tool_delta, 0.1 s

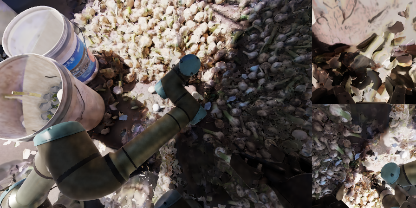R 226 326 -31, 3 87 48, -100 0 6, 88. L 150 674 364, 13 90 41, -96 0 29, 66. Camera 747, -2 97 23, 100 2 0

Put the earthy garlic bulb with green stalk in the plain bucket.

L500500505500500500501
